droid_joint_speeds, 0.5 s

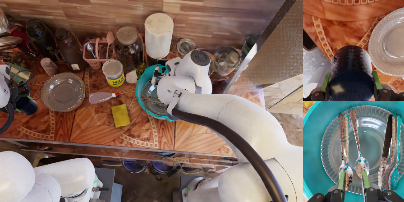R joints 31 -11 -10 -149 16 143 -71, 415 -91 187, 3 22 -97, 99 -15 -1, 29. L joints 17 -22 24 -151 11 131 -26, 303 546 213, 1 0 -100, 88 -48 1, 63. Camera -15 -36 1150, 37 2 -93, 8 -100 1

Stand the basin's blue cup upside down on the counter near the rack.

[0.02, 0.00, -0.02, 0.00, 0.00, 0.00, 0.00, 0.67, 0.06, 0.21, 0.16, 0.19, -0.07, 0.03, 0.08, 0.74]
